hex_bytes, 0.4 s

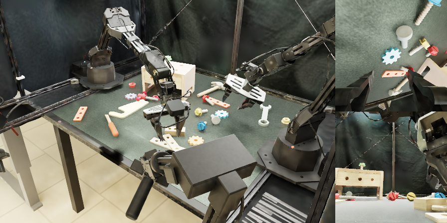R 239 532 986, -29 81 51, -89 -42 16, 57. L 5 576 837, 13 96 -27, 91 -1 41, 53. Camera 604, 0 50 87, 100 1 0

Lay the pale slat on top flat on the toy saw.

80080080080080080002E82380286880080080019E
